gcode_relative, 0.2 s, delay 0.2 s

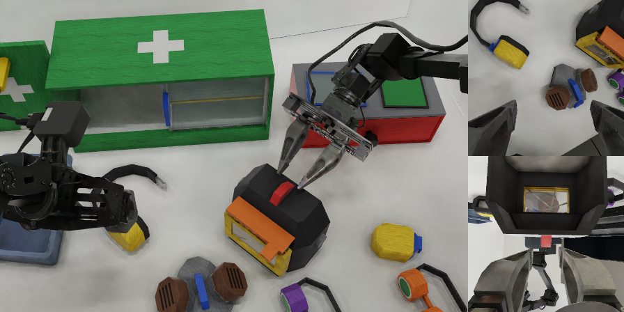R 294 -61 160, -64 64 -43, -70 -72 -2, 33. L 204 202 241, 30 -31 -90, -27 -94 23, 70. Camera -104 59 826, 55 -4 -83, -7 -100 0

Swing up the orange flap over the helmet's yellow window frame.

T1 G91 G1 X44.5 Y-18.8 Z0.7 A-6.4 B-14.3 C4.7 S34.0
T2 G91 G1 X-22.0 Y-33.0 Z-27.6 A-7.1 B9.4 C-6.0 S42.9
